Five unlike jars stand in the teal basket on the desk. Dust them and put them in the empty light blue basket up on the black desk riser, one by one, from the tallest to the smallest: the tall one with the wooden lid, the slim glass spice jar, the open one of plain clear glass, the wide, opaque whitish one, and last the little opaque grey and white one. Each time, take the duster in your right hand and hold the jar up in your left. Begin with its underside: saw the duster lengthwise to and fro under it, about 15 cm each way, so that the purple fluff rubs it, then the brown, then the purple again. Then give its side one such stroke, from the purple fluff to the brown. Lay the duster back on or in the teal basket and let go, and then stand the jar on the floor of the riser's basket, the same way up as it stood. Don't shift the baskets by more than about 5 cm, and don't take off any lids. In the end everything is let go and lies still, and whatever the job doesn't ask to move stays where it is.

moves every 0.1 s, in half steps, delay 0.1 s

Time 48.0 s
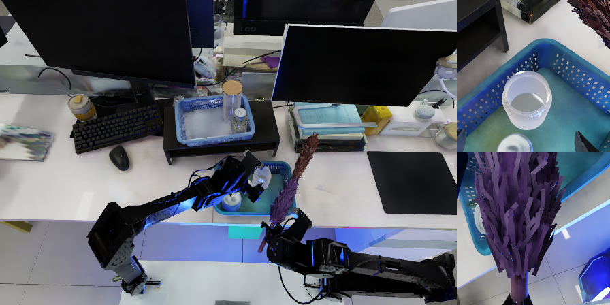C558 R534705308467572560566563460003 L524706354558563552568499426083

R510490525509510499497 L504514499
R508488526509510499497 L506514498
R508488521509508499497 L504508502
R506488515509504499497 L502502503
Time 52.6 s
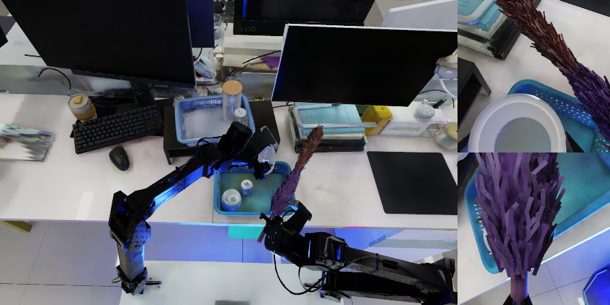C558 R533703315470570565567563462004 L534688362570564531541499409064

R454484522499482503497 L488426479499522496490
R469488512499486503497 L491452484501514497490
R469490512498486504497 L495474486499510498490
R467490516498486504498 L496480488499508498490
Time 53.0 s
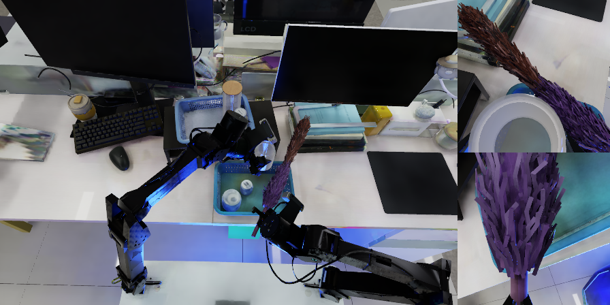C558 R528701319466570562571563467003 L532679360573564525534498406064

R463490516499486506498 L500474490501508497490
R466490511499486506498 L502478492501506497490
R472490509499488506498 L502482492
R479492505499492506498 L503488493
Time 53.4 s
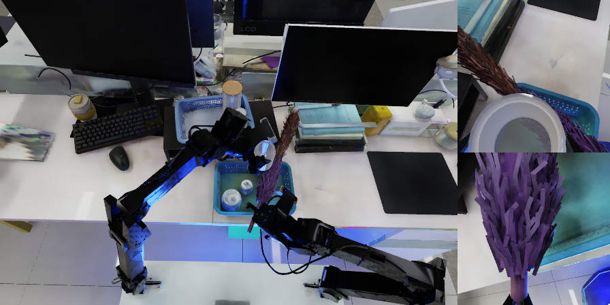C558 R524700322463571560572563471003 L531676359574564523531499405064

R481492504499492506497 L501490494
R479494505499492506498 L502490496
R476492507499492506497 L504490495
R476492507499492506497 L504490495
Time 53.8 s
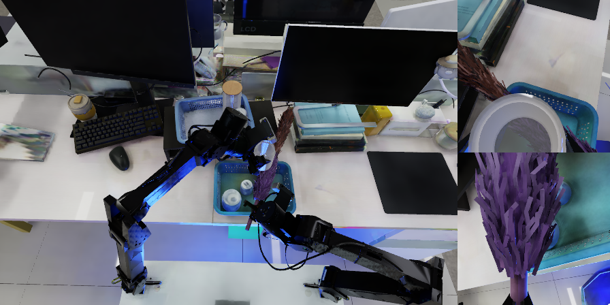C558 R522699323461571559573562474004 L531676359573564523531498405064

R479492505499492506497 L504492495
R484494501499494506497 L502492496
R486494497499496506497 L502494499
R489494498497496507497 L502494499
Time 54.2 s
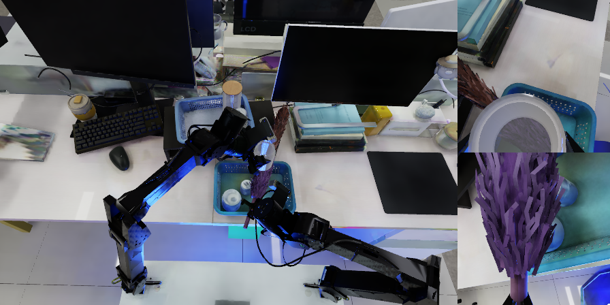C558 R521699324461571559574562475003 L531675359574563522530498405064

R489492498497498507497 L502494499
R491494497497496507497 L500494500
R491496497499498506497 L500496500
R492496496
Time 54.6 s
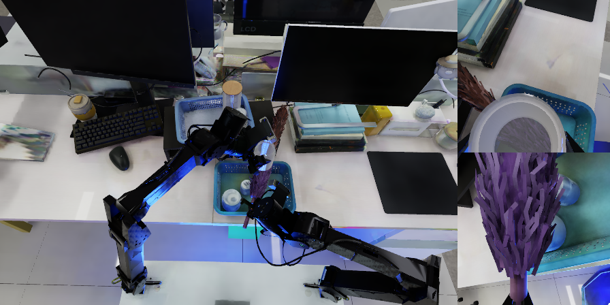C558 R520699324459570558574563475004 L531675359574563522530498405064

R496498498
hold
hold
hold
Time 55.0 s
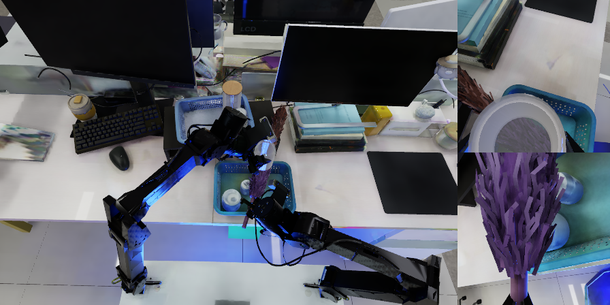C558 R520698324458570558573564475003 L531675359575563522530498405064

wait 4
R500484500502500499497
R501468502504504499497
R496472483506504498497
R493490466505504497498
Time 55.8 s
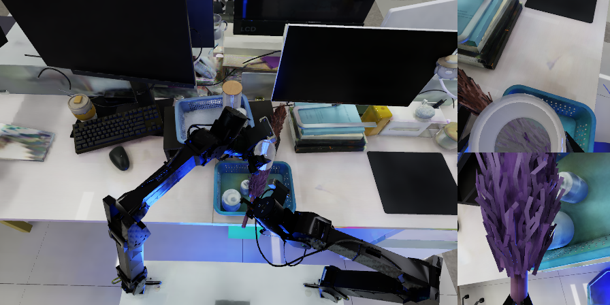C558 R519695323457569558572565476003 L532674359575562522530498405064

R488496448503504498498 L499504503
R486494441503506498498 L499506503
R486494437503508498498 L498506501
R488492438505510497498 L499504503
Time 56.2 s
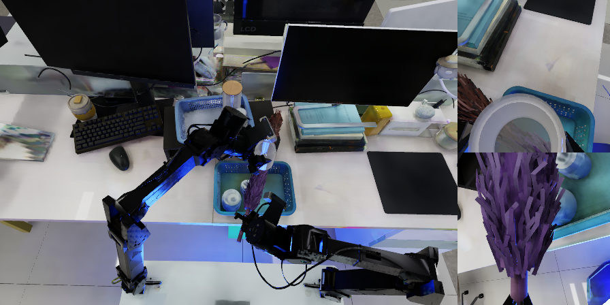C558 R514694310457569559573565477003 L532674358575562522530498405064

R490492436505510497498 L499504503
R491492438507510495498
R491494441509510496498
R492494442511510495498
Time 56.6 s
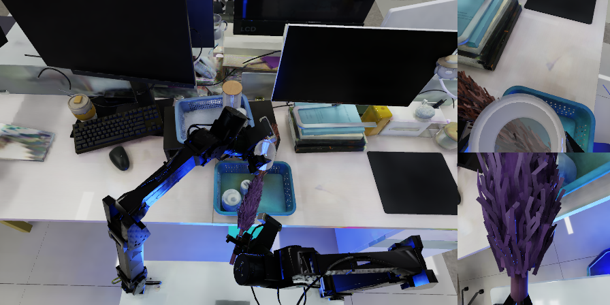C558 R509694295458569558573564476003 L532674359575562522530498405064

R494494453512510496498
R498492465512510496498
R508490504512508496498
R518490536512506496498
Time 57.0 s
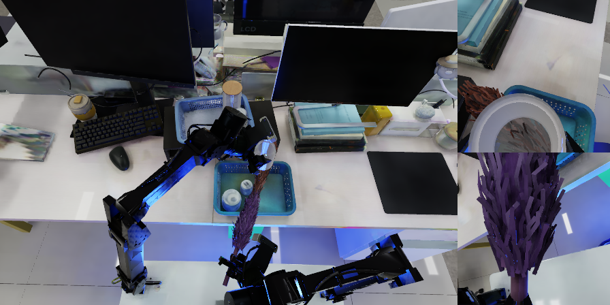C558 R507694285459569559572564474003 L531675359575563522530498405064

R526490565512504496498
R530494574513502494498
R528496575513500494498
R527498574512500492498
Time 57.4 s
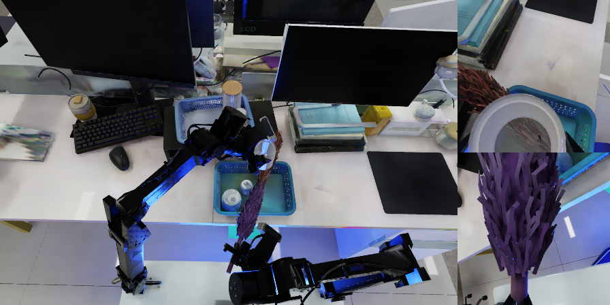C558 R511693297460568562571565473003 L531674359575562523530498405064

R524500573512500492498
R526500572510500493498
R525500571510500493498
R523500569508500494498
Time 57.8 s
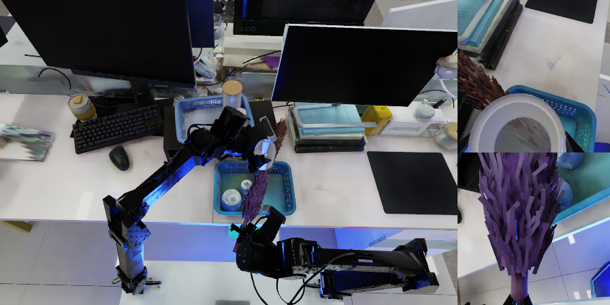C558 R515694309462567564571565474003 L531674359575562523530498405064

R523500569508500494498
R522498570508500494498
R518496561508500494498
R515494550508500497498
